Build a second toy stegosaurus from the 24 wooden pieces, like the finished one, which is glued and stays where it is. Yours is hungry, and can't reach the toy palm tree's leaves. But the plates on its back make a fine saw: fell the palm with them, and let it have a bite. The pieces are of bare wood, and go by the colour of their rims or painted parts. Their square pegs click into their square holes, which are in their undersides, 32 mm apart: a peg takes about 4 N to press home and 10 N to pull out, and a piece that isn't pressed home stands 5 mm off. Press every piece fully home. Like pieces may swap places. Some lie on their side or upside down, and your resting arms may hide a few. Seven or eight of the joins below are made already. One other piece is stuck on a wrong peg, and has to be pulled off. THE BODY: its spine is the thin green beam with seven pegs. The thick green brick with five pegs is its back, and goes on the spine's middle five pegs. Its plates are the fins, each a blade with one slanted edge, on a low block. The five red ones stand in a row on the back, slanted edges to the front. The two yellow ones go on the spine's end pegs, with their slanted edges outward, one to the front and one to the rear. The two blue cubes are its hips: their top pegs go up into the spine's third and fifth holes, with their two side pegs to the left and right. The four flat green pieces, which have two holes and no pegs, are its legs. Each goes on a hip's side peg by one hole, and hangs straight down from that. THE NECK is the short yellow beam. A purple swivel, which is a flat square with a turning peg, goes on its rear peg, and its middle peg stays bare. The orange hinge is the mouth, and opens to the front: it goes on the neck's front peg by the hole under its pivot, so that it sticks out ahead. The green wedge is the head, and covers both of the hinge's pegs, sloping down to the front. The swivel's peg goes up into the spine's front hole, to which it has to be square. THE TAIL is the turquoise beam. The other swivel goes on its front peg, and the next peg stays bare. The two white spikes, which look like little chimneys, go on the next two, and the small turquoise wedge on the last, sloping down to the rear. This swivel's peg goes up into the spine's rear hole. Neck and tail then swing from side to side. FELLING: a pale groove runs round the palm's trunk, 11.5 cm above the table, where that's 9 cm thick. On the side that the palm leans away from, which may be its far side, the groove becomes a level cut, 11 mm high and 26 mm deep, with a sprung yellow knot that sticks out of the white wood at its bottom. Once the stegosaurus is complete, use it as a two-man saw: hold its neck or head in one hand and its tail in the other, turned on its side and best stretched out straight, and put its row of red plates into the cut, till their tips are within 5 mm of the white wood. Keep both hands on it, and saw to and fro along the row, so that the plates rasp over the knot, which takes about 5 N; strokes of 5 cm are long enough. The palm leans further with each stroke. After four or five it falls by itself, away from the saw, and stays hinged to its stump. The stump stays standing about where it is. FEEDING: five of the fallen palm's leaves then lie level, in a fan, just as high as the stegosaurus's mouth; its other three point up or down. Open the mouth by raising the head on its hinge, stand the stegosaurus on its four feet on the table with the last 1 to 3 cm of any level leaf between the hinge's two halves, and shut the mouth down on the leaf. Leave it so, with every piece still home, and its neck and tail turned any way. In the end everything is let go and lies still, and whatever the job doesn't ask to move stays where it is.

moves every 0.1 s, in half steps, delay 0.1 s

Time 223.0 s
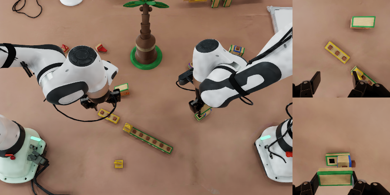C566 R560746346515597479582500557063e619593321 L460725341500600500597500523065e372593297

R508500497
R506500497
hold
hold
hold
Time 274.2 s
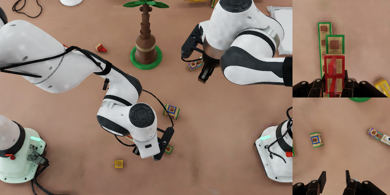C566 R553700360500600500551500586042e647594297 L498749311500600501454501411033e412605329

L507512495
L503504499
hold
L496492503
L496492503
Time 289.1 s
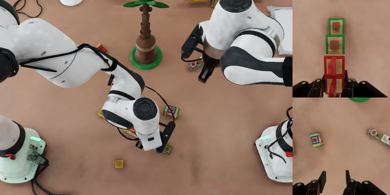C566 R553700360500600500551500586042e647594297 L500757319500600501454501411032e417610334

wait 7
R500476500
R500454500
R500424500 L500500500500500500514
R503400499 L500500500500500500510
R505384498 L500500500500500500510
R507406499 L500500500500500500506
R509408500 L500490500
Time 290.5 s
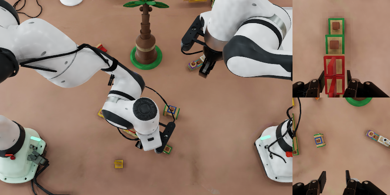C566 R552688360499600501551500586042e649595295 L500757319500600501453501412043e417610334

R511410501 L500482500
R511400501 L500472500
R510418503 L500472500
R510420503 L499444502
R512424504 L498420504
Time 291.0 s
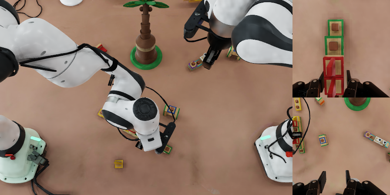C566 R551674360499600500551500586042e651596293 L500756318500600501453501412042e416609334

R513442505 L495396504
R512460507 L490380506
R514476507 L465392527
R515486506 L443410547
R515490506 L431436554
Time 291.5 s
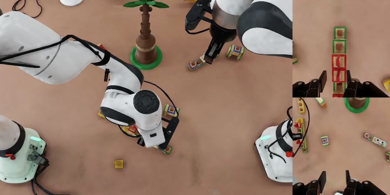C566 R551667359498600500551501586042e651596292 L502742319501600501454501411042e409604331

R515490506 L416458564500502504508
R512490504 L409470565500504504508
R508492502 L408476567498504504508
R503494499 L426478551
L427478552
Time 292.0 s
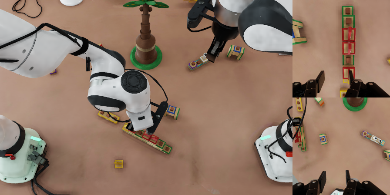C566 R553665361500600500551500586042e651596293 L490738333499600500453500412050e398598327

L426478554
L421478560501504498500
L433478550
L430478556
L428478559
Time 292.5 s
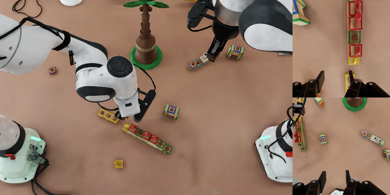C566 R553665360500600500551500586042e651596293 L481737342499600500452499413050e393595324

L422480567
L432480557
L431480558
L430480560502502496500
L424480566
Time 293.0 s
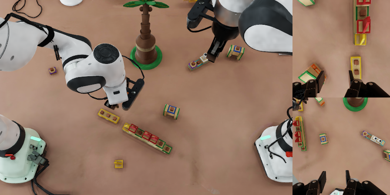C566 R553665360500600500551500586042e652596293 L471737352498600500451499413050e388594321

L435482554
L433482555502502496500
L432482557
L426482563499504497500
L436482552
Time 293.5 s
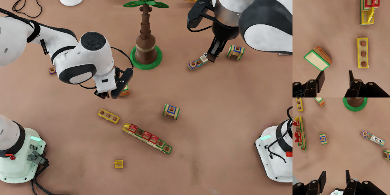C566 R553665360500600500551500586042e652596293 L459737365498600501449500414050e384593320

L435484554
L434484553
L428484559
L439484547
L437484551500502496500
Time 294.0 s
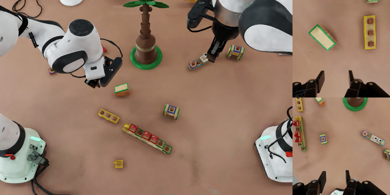C566 R553665360500600500551500586042e652596293 L450737376498600500449499414050e382593321

L436484552
L428486559
L439486547
L437486551502502496500
L436488552
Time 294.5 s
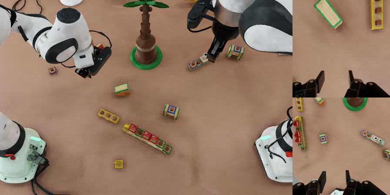C566 R553665360500600500551500586042e652596293 L440738387498600500449499414050e381593323

L430490560502504496500
L441492548
L441494552
L441496557501506498500
L436500566500506500500
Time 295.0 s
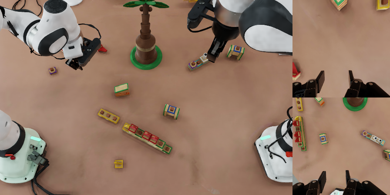C566 R553665360500600500551500586042e652596293 L429737396500600500448500414050e379593325

L447500558500506500500
L447504562
L447508567498506499500
L442512576498506499500
L452510565498506499500
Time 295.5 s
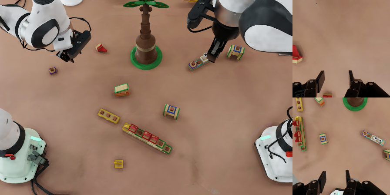C566 R553665360500600500551500586042e652596293 L419737406499600501447501415050e377593328

L451514567498506499500
L448514568498506499500
L442516576498506499500
L450512564
L449516566
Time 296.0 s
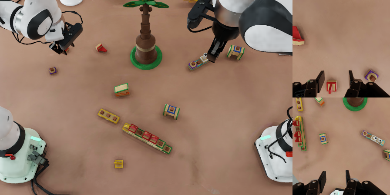C566 R553665360500600500551500586042e652596293 L409740417499600501446500416050e377595336

L454518562
L457520561498506499500
L459518555498506499500
L465516549498506499500
L477510535
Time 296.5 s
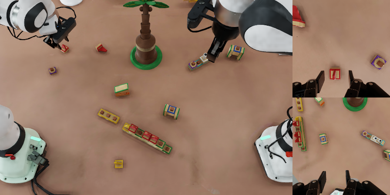C566 R553665360500600500551500586042e652596293 L400743427499600500445500416050e376598343

L482512529
L485512524
L486512522
L484512521
L484512521
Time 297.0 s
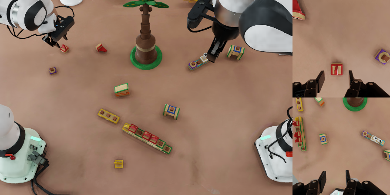C566 R553665360500600500551500586042e652596293 L398746430500600500445499417050e375599348

L483512523
L484512521
L488508519
L490504515
L493500514
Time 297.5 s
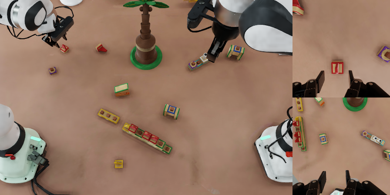C566 R553665360500600500551500586042e652596293 L396748432500600500445499417050e375601350

L492498511
L492496511
L493496510
L494498508
L497498505
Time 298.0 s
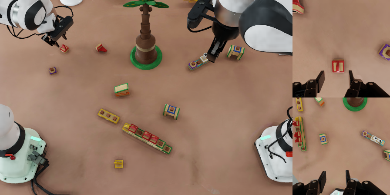C566 R553665360500600500551500586042e652596293 L396748433500600500444500417050e375601350

hold
hold
hold
hold
L502500496
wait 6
L504508497
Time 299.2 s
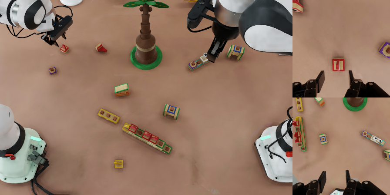C566 R553665360500600500551500586042e652596293 L395748433499600500443499418050e375601352

L503520495501496498500
L503538495
L504550497
L504550500
L502548501
L501540503
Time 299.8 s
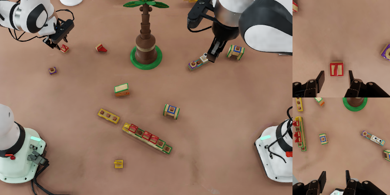C566 R553665360500600500551500586042e652596293 L395754432500600499443499418050e376603355

L501532507
L501524507
L500520509
L501520507
L501522507
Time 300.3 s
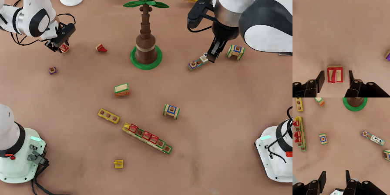C566 R553665360500600500551500586042e652596293 L395759432501600498443499418050e376606359

L501520507
L501518507
L501512507
L501508507
L501504507
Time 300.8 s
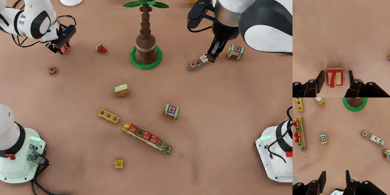C566 R553665360500600500551500586042e652596293 L395762432501600498444499417050e376607360

L501502507
L500502504
hold
hold
hold
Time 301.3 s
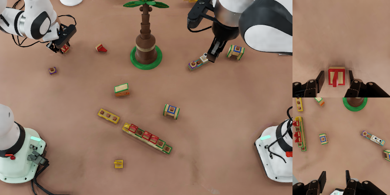C566 R553665360500600500551500586042e652596293 L396762433501600500445500417050e376608361

hold
L499500497500500500460
L499500497500500500460
L499500497500500500460
L499500497500500500465
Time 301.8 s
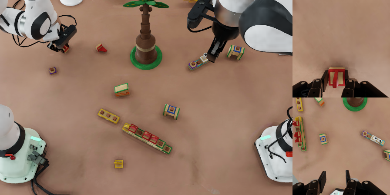C566 R553665360500600500551500586042e652596293 L396762433500600500445500417033e377608361

L499500497500500500469
L499500497500500500469
L499500497500500500469
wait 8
L499486497
L499472497
L484458478
L470444459
L480442431
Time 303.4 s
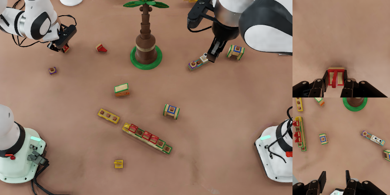C566 R553665360500600500551500586042e652596293 L395762433500600500445500417031e376607360

L495444411
L513450398500500500490
L519458417
L533462420
L541466422501498498490
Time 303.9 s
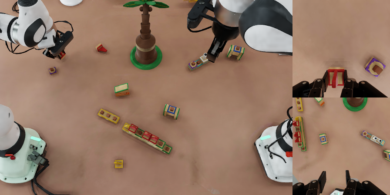C566 R553665360500600500551500586042e652596293 L395757419500600499445499416031e376601350

L548466417
L539468435
L540466433
L541466431
L550466422
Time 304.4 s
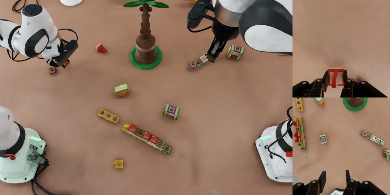C566 R553665360500600500551500586042e652596293 L403755406500600499446499416031e377597342

L541468436
L543466435503496499490
L546466434
L553466426
L543468439
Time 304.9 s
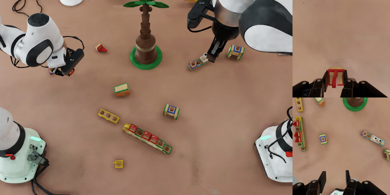C566 R553665360500600500551500586042e652596293 L411753394499600499446499416031e378595335

L545468436
L548468435
L553468429504496497490
L542470441
L545470440
